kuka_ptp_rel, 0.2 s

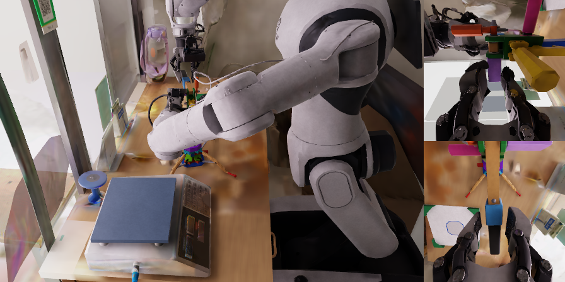R joints 61 -98 -86 -96 -10 -42 -26, 414 -112 274, -5 31 -95, 96 28 4, 40. L joints 2 -53 29 -81 95 39 40, 425 -3 279, 3 -100 -1, 2 1 -100, 19. Camera 245 1013 825, 6 -81 -58, -100 -7 0

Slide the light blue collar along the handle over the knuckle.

R: PTP_REL {A1 -0.34, A2 0.11, A3 0.08, A4 0.11, A5 -0.41, A6 0.20, A7 -0.12}
R: GRIP(7.7)
L: GRIP(4.0)
